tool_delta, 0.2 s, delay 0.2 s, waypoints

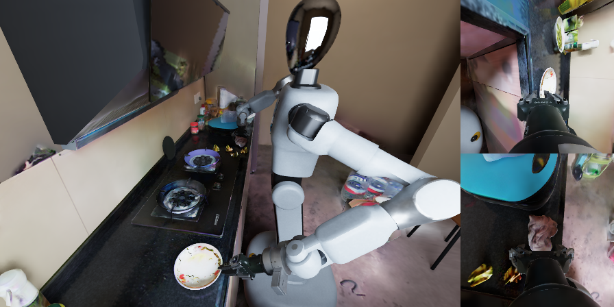R 86 699 1495, 0 95 31, 100 0 -1, 102. L -26 697 424, -80 56 20, -54 -83 13, 23. Camera 728, 0 48 88, 100 0 0

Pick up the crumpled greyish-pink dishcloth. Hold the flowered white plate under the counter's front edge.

R496500508500500500500 L499500508500500501499
